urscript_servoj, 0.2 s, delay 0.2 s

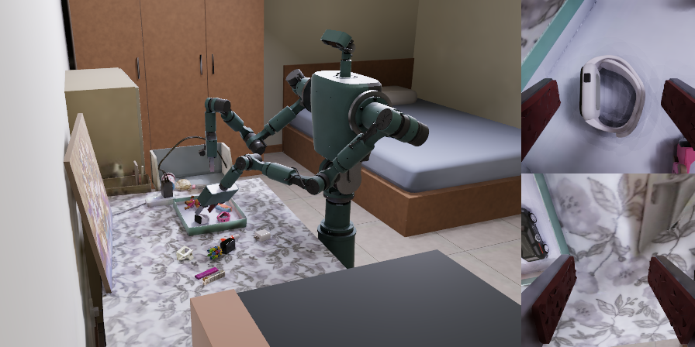R joints 141 -82 61 89 35 -129 -130, 420 -378 135, 0 -1 -100, -22 -98 1, 43. L joints -115 -125 140 -53 9 58 2, 524 -114 52, 42 -44 -79, -84 -51 -17, 60. Camera 949 1675 872, -32 -88 -34, -94 35 0
servoj([2.4632, -1.4264, 1.0632, 1.5532, 0.6181, -2.2474, -2.2708]) # right
rq_move(128) # right
servoj([-2.0052, -2.1790, 2.4401, -0.9186, 0.1633, 1.0060, 0.0349]) # left
rq_move(78) # left

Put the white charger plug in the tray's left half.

servoj([-1.9590, -2.1975, 2.4042, -1.0484, 0.2022, 1.1136, -0.1172]) # left
rq_move(80) # left
